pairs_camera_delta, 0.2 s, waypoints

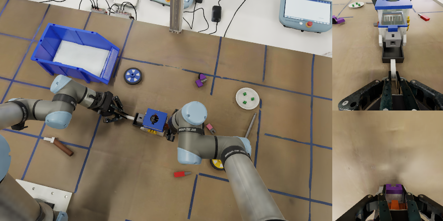R 14 79 959, -25 23 94, -27 92 -30, 35. L -189 25 989, 68 40 62, -28 92 -29, 12. Camera 972, 0 -31 -95

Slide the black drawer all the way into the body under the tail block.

R: position x=+0 y=+0 z=+0 rotation rx=+0.5 ry=+0.0 rz=-0.6 grip=-26 | L: position x=+17 y=+5 z=-1 rotation rx=+0.0 ry=-0.2 rz=-0.1 grip=-12
